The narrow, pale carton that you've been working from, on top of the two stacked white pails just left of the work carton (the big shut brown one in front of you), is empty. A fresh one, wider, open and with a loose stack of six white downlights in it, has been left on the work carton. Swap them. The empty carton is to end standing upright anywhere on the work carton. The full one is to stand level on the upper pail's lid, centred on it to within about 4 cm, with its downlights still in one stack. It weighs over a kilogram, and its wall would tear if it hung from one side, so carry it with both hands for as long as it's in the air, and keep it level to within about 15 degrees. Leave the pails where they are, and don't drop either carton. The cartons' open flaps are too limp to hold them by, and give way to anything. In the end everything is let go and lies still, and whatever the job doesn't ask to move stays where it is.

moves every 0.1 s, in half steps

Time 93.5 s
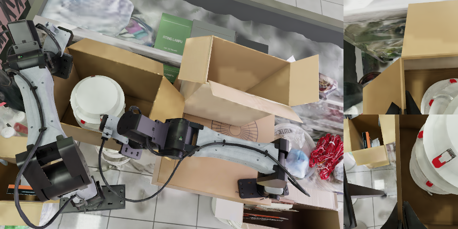C569 R492681293440579515520497598003 L449681353509580559597506477003

R486480535506484530498 L497506546527496492497
R488482535506486528498 L501508548527496492497
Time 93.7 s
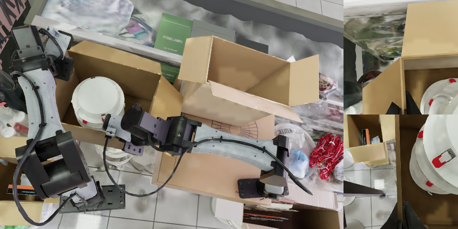C569 R493687296439578513517497599003 L448687355507581559598506480003

R490484535506488528498 L506510553529496492497
R490480531506488528498 L511506551529498492497
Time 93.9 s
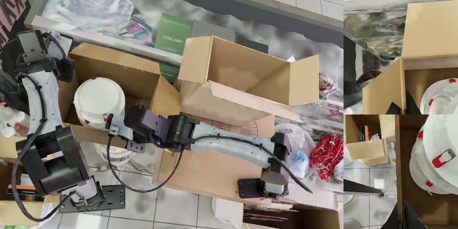C569 R494691297439578512515497599003 L448691355506581559598506482003

R492484532506490528498 L512510553529500492497
R490486531506490528498 L512510553528500494497
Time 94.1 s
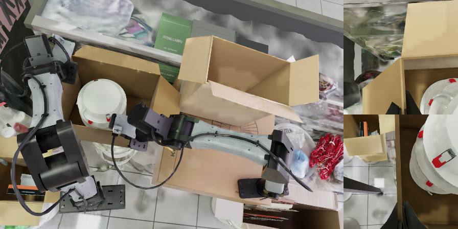C569 R496697299439578510513497599003 L449697357505581559598506483003

R488482529506490528498 L512504553528500494497
R486484527506492526498 L514510553529500492497
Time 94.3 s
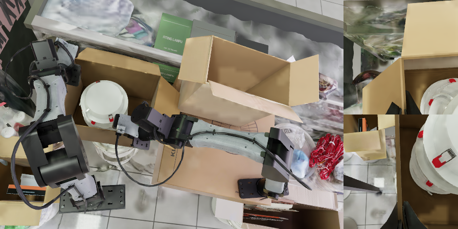C569 R499704302439578509511497599003 L450704358504581559599506485003

R484490527506492526498 L512514553529500492497
R480488525508494529498 L510510553528502494497
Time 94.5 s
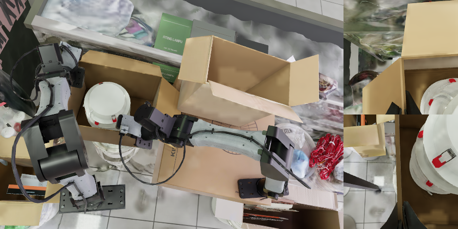C569 R500708303439579509511497599003 L452708359504581559599505486003

R470482522508494529498 L503502550528502494497
R462476521508494531498 L497490550530502496497
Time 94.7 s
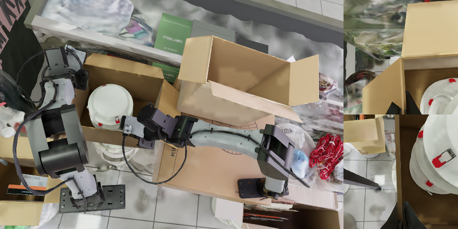C569 R503714303440579508510498599003 L454715359505581558599504486003

R455466519508494531498 L489478547530502496497
R451462519508494531498 L487474547530502498497
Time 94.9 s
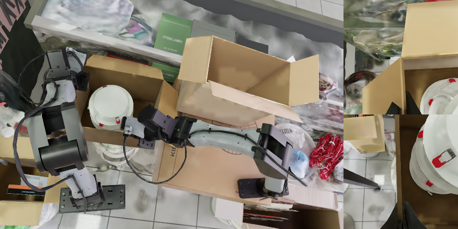C569 R503716304440579508510497599003 L454717360504581559599504486003

R461478511504496524498 L490486533522502496497
R472498504501496516498 L491500519514502495497
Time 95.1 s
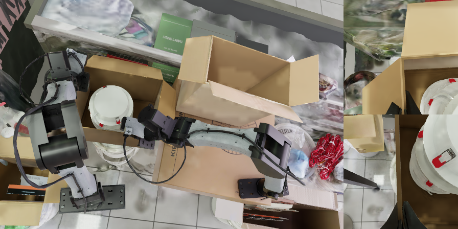C569 R504718304440579508510497599003 L454719360504581559599505487003

R470490504501496516498 L491492517512502495497
R482502499497498510498 L492504505506502494497
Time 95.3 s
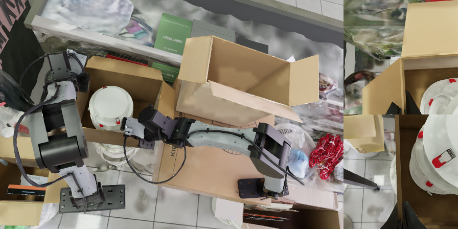C569 R504719304439579508510497600003 L454720360504581559599505487003

R492524495494498502498 L493522491498500494497
R492522495494498502540 L495520492498500494540
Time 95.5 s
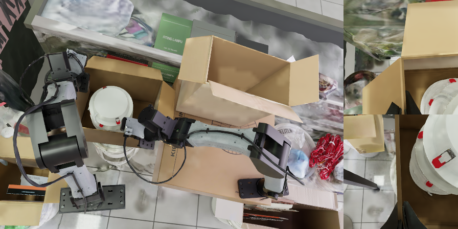C569 R503719304439579508510497600010 L454720360503581559599505488010

R492522495494498502540 L496520494498502494540
R494520494494498502527 L501516492499504492526
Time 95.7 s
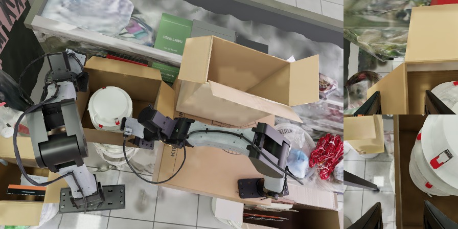C569 R503720304438578508510497599042 L452720361501580560599507489042

R496520494494498500500 L505518486495506490500
R498520494494498500500 L507520484495506488500
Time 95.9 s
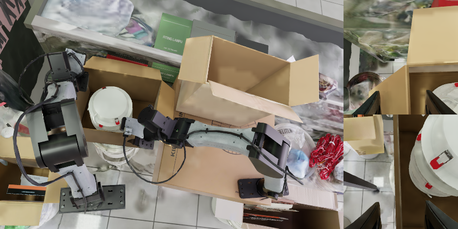C569 R503720304438578508510497599044 L452720361501580561599507489043

R498520494494498500500 L507520482493506487500
R498520494494498500500 L507520482493506487500
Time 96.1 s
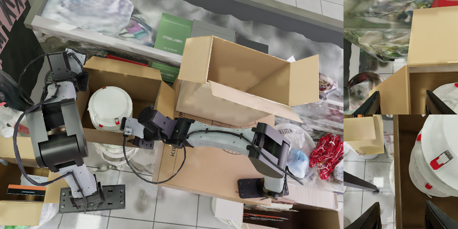C569 R503720304438578508510497599044 L452720361501580561599507489043

R499520492494498498500 L507520482493506487500
R499500492494498498500 L507502482493506487500
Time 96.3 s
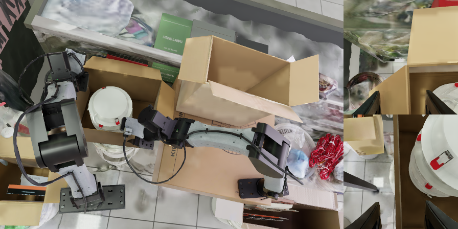C569 R503720304438578509510497599044 L452720361501580560599507489043

R498482494494498498500 L507484482493506487500
R500444494494498498500 L509444483495506490500
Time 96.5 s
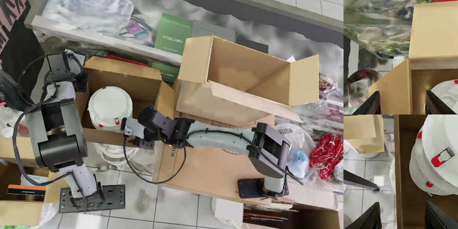C569 R503720304439579508510497600044 L452720360501581559599507490043

R498402494 L511400487499508490500
R506366494496498504500 L507366482503508490500
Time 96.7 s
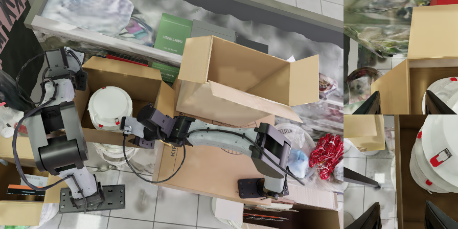C569 R503716304440580507509498600044 L452714360501581558599506490043

R517344493498498506500 L506352472503508490500
R531364492496498506500 L507384454497508490500
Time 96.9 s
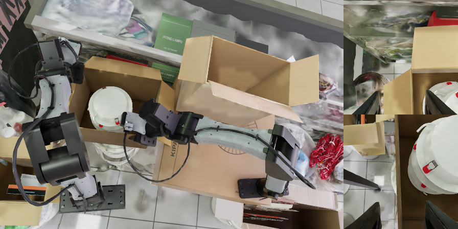C569 R504703304438578509510497599044 L451701360500579561599507491043

R541396489 L512420441493508489500
R535446488492498497500 L516464447489510487500
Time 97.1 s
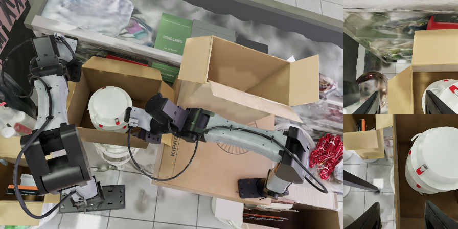C569 R507696305437577510511497599044 L450695357500579561599507491043

R521476485492496495500 L517486461491510487500
R509490485492494497500 L516492477495510490500
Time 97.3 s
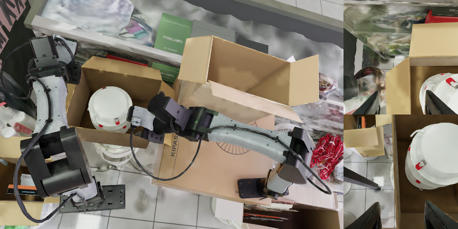C569 R508695305439579509511497599044 L450695355501581558599506491043

R501488488494494500500 L515488485499510492500
R497484488496494504500 L515484489501510492500
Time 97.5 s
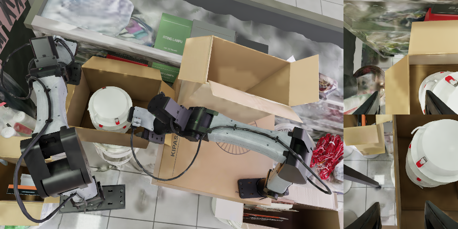C569 R509696304440579509511498599044 L451696354501582558599505491043

R497482490496494504500 L513484491501510492500
R495482490496494504500 L513484491503510492500
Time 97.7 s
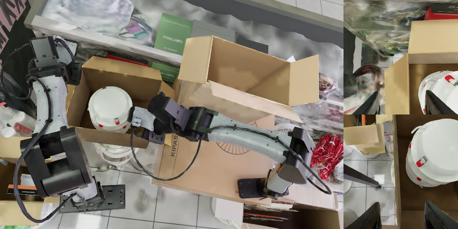C569 R509696304440579509511498599044 L451696354501582557599505491043

R495482490496494504500 L513482493503510492500
R495482490496494504500 L513482493503510492500
R495482490496494506500 L513482493503510492500
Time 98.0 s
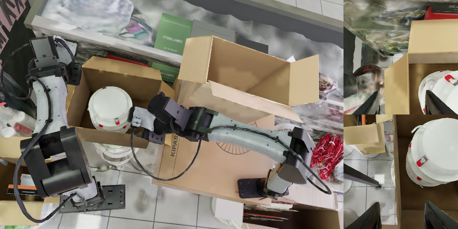C569 R509696304440580508511498599044 L451696354501582557599505491043

R495480492496494506500 L513482493503510492500
R495480492496496506500 L513482493503510492500
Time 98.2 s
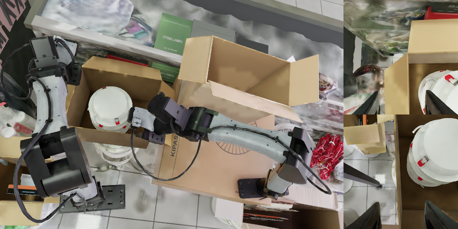C569 R509696304440580508511498599044 L451696354501582557599505491043

R494482494498496504500 L513482493503510492500
R494480494498496504500 L510482495505508492500
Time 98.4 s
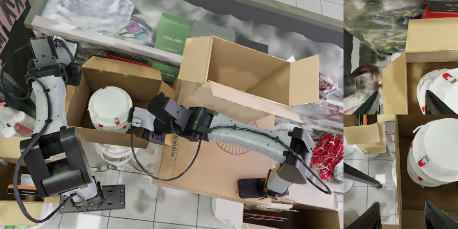C569 R509696304440580508511498599044 L451696353504582557599503489043

R494482494498496504500 L508482497504506494500
R494480494498496506500 L506486498504504496500
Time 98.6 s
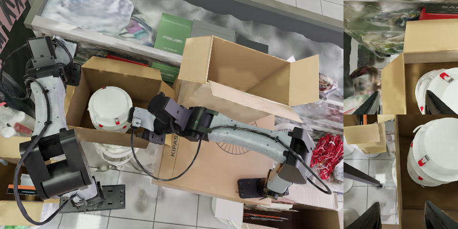C569 R509696304440580508511498599044 L452694353505582558599502488043

R494482494498496506500 L506492500
R492482493498496506500 L504494500
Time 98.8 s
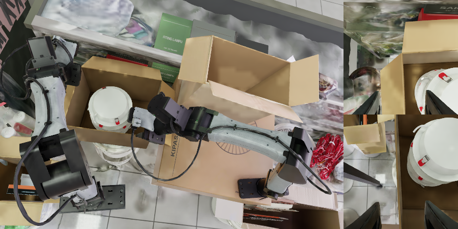C569 R509696304440580508511498599044 L452694353506581558599502487043

R494482494498496506500 L502494500
R494482496498496506500 L502494500
R494482494498496506500 L502496500
R492482493498496506500 L502494500
R492480493498496506500 L502494500
R494482494498496506500 L502496500
R494482494498496506500 L500496500
R492482493498496506500 L500496500
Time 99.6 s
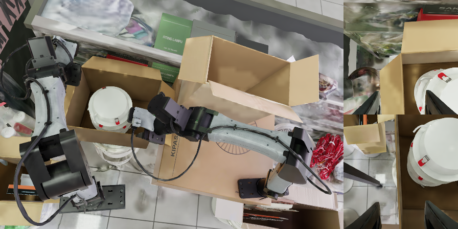C569 R509696304440580508511499599044 L452694353506581558599502487043

R494482494498496506500 L500496500
R494482496498496506500 L500496500
R494482496498496506500 L502496500
R494482494498496506500 L502496500
R494482494498496506500
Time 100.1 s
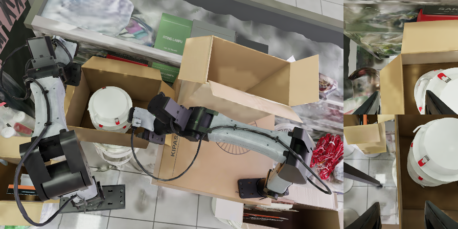C569 R509696304440580508511499599044 L452694353506581558599502487043

R492482495498496506500
R494482496498496506500
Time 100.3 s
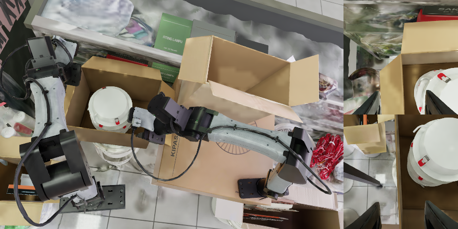C569 R509696304440580508511499599044 L452694353506581558599502487043

R494482494498496506500
R494482494498496506500
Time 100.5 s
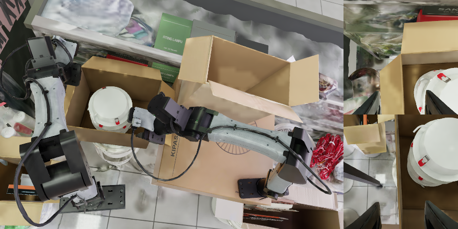C569 R509696304440580508511499599044 L452694353506581558599502487043

R494482496498496506500
R494482496498496506500
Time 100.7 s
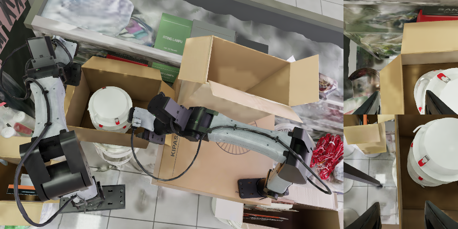C569 R509696304440580508511499599044 L452694353506581558599502487043

R494482496498496506500
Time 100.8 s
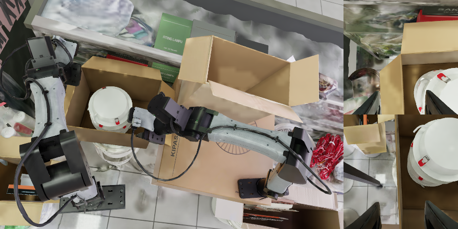C569 R509696304440580507511499599044 L452694353506581558599502487043

done
